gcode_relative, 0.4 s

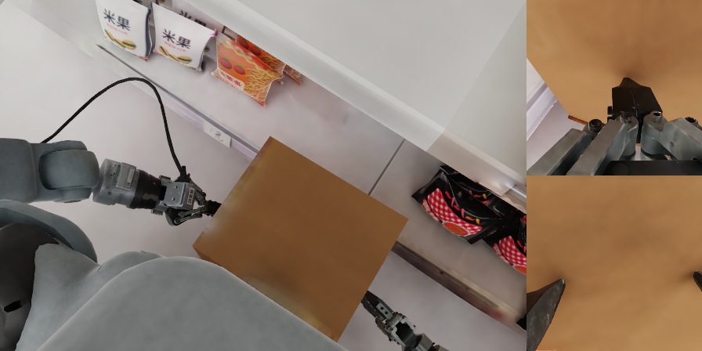R 205 -121 146, 23 97 -5, -2 6 100, 101. L 197 149 136, 34 -81 -48, -92 -39 2, 0. Camera 112 21 1080, 18 12 -98, 54 -84 0

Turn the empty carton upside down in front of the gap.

T1 G91 G1 X-13.0 Y-24.4 Z-32.1 A0.3 B-3.5 C1.4 S101.4
T2 G91 G1 X-13.2 Y-23.4 Z-31.8 A0.1 B-0.6 C-1.8 S0.0
